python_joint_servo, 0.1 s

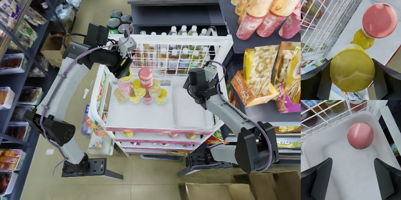R joints 17 76 48 -16 31 35, 355 -276 149, 74 -31 -59, -47 -88 -12, 77. L joints -25 104 118 -64 23 29, 373 77 305, 37 -60 -71, -88 -47 -6, 63. Camera -101 -22 896, 46 -1 -89, -5 -100 -1
right.servo_j([0.294, 1.333, 0.846, -0.274, 0.536, 0.609])
right.gripper.move(0.077)
left.servo_j([-0.439, 1.814, 2.054, -1.111, 0.397, 0.514])
left.gripper.move(0.063)

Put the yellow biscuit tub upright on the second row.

right.servo_j([0.301, 1.349, 0.784, -0.146, 0.613, 0.533])
right.gripper.move(0.076)
left.servo_j([-0.455, 1.863, 2.060, -1.164, 0.418, 0.557])
left.gripper.move(0.053)
